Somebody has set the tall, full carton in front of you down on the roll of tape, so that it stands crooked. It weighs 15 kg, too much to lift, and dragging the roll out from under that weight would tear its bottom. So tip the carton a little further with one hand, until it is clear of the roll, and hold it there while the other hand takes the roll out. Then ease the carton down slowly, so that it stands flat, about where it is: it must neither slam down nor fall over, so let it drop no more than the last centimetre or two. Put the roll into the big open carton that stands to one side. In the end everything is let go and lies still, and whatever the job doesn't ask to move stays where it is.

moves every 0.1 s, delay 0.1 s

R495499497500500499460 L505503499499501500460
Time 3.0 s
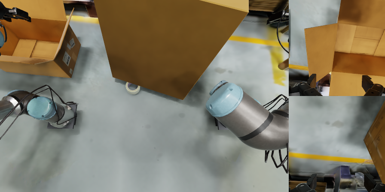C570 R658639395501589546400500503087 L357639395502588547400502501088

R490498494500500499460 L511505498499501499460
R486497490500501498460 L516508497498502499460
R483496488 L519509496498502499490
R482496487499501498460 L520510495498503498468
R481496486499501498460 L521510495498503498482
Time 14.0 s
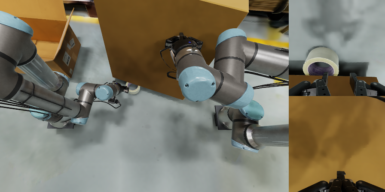C570 R536614356506548588400500507000 L466742355517585549406500533046

R504488518 L503502499
R505487518 L502501500
R505488517
R506487517
R506487518
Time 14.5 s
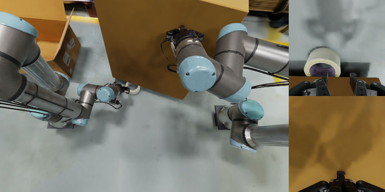C570 R537611361506547588400501507000 L466743355517585550406500533046

R506487517
R507485519
R507484519
R508484521
R508485519
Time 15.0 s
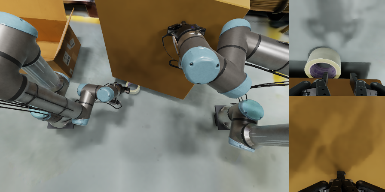C570 R537609364506548587400501506000 L467743355518585550406500533046

R507486518
R507487516
R506488514
R506489513
R505489512
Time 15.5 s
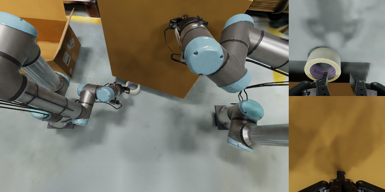C570 R539607369506548588400501506000 L467743355518585550406500533046

R505490511
R505490510
R504491509
R504491508
R504492507
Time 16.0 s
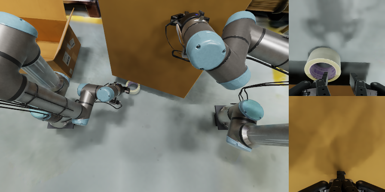C570 R540605371506548588400501506000 L467743355517585550406500533046

R504492507
R504492507
R504493506
R504493506
R504493506
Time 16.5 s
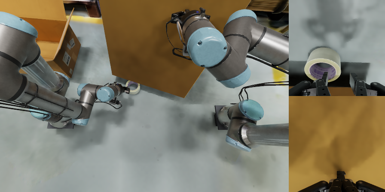C570 R540605373506548588400501506000 L466743355517585550406500533046

R504493506
R504493506
R504493506
R504493506
R504493506
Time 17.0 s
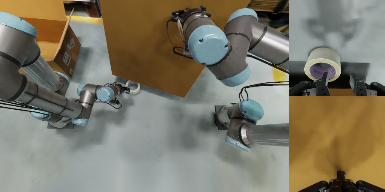C570 R540604374506548588400501506000 L466743355517585550406500533046

R504493506
R504493505
R503493504
R503494503
R503494503
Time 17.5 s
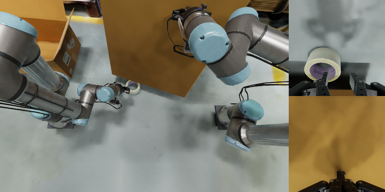C570 R541604375506548588400501506000 L466743355517585550406500533046

R503495502
R503495502
R503495502
R503495502
R503495502
R503495502
R503495502
R503495502
R503495502
R503495502
R503495502 L502504503
R503495502 L503508507
R503495502 L505512511
R503495502 L506515513
R503495502 L506517514
R503495502 L506518515
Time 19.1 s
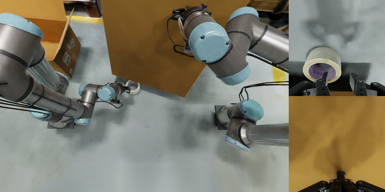C570 R541603375506548588400501506000 L467745357517585550406500533046

R503495502 L506518515
R503495502 L506518515
R503495502 L506519514
R503495502 L506519514
R503495502 L506519514
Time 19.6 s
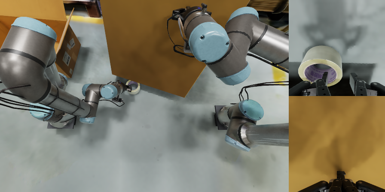C570 R541603375506548588400501506000 L469751361517585550406500533046

R503495502 L505519513
R503495502 L505518513
R503495502 L505518512
R503495502 L504517511
R503495502 L504517510
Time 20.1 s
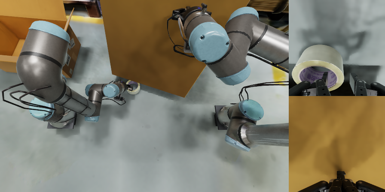C570 R541603375506548588400501506000 L470756365517585550406500533046

R503495502 L504516509
R503495502 L504516509
R503495502 L503512507500500500460
R503495502 L502508505500500500460
R503495502 L501505503500500500460
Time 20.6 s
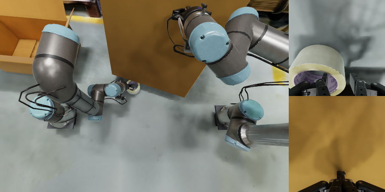C570 R541603375506548588400501506000 L471761368517585550406500533046

R503495502 L501502502
R503495502 L500501501500500500464
R503495502 L500500500500500500478
R503495502 L499500500500500500481
R503495502 L499500500501500500481
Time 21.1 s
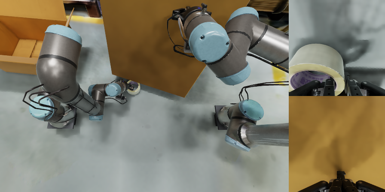C570 R541603375506548588400501506000 L472762368518585550406500533020

R503495502 L499500499501500500481
R503495502
R503495502
R503495502 L500500500
R503495502
R503495502
R503495502
R503495502 L499499499
R503495502
R503495502 L497496494
R503495502 L495493490
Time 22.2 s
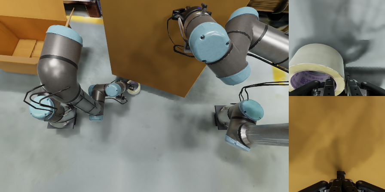C570 R541603375506548588400501506000 L472762368518585550406501533020

R503495502 L494490485
R503495502 L494489484
R503495502 L493490482
R503495502 L492492481
R503495502 L491493480
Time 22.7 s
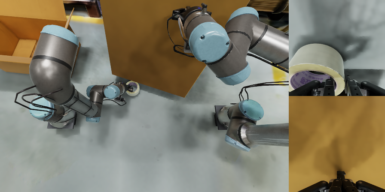C570 R541603375506548588400501506000 L470759364518585550406500533020

R503495502 L491494479
R503495502 L490493479
R503495502 L489493480
R503495502 L488492480
R503495502 L488492481
